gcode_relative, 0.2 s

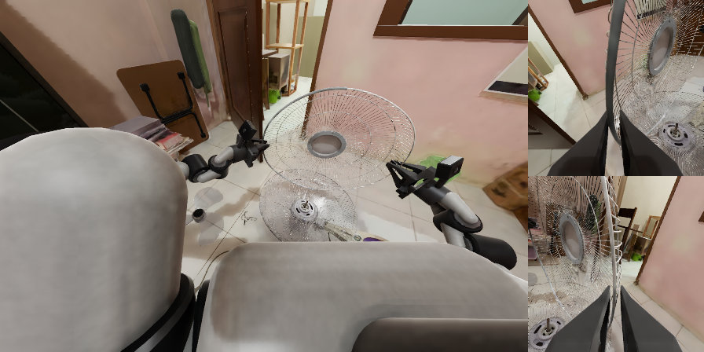R 401 -336 493, 89 44 8, 41 -87 26, 12. L 507 56 495, 57 -82 -11, -80 -52 -29, 14. Base. Camera 61 61 802, 69 0 -73, 0 -100 0

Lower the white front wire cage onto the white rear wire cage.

T1 G91 G1 X-2.0 Y-0.3 Z-3.7 A-4.9 B-4.9 C2.0 S0.0
T2 G91 G1 X-2.8 Y-1.1 Z-5.3 A1.2 B-7.1 C-3.0 S0.0
